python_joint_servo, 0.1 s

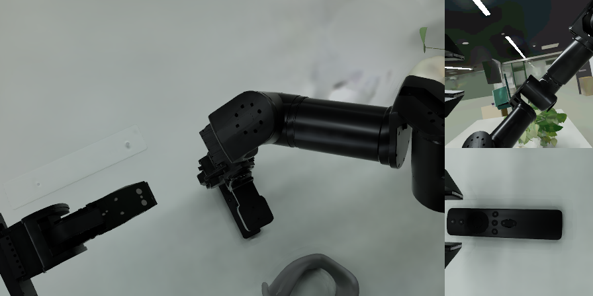R joints -48 -16 84 -58 56 -38 56, 406 -61 39, 4 0 -100, -1 100 0, 49. L joints -20 54 -20 -109 -23 -62 -14, 332 73 521, 0 -100 0, 18 0 -98, 35. Camera 212 37 1089, 22 -11 -97, -43 -90 0
right.servo_j([-0.846, -0.278, 1.460, -1.020, 0.977, -0.663, 0.977])
right.gripper.move(0.049)
left.servo_j([-0.357, 0.934, -0.342, -1.911, -0.409, -1.079, -0.252])
left.gripper.move(0.035)

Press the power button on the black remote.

right.servo_j([-0.903, -0.183, 1.470, -0.813, 0.939, -0.773, 0.933])
right.gripper.move(0.045)
